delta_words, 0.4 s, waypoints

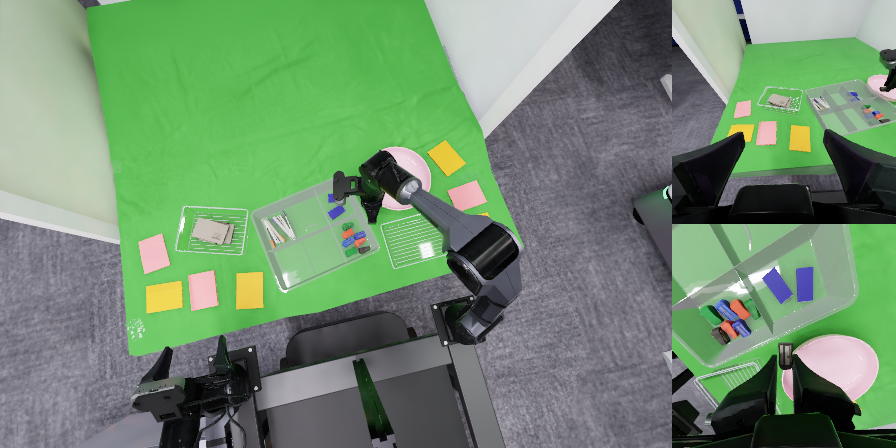R 91 786 246, 1 100 0, 2 0 100, 18. L -283 632 -107, -18 52 84, 98 3 19, 100. Camera 884, 0 97 22, 100 0 0

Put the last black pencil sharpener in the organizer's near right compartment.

R left 35 down 18 near 60 ccw 25 close 14 L right 0 tipaway 0
